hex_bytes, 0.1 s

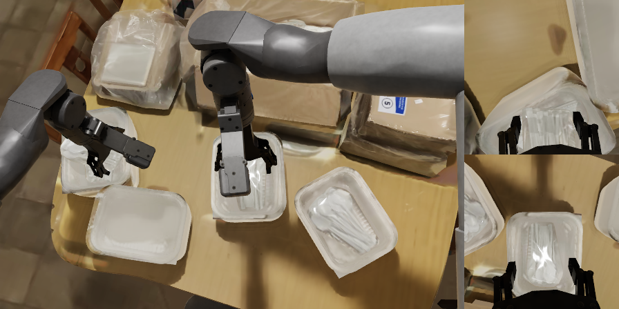R -37 734 220, 6 94 -33, -100 4 -7, 72. L -326 822 286, 1 100 1, -36 1 -93, 72. Camera 916, -8 94 32, 100 9 0

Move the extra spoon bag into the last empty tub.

8008008008008008000037FB7FB7F68008008000EA
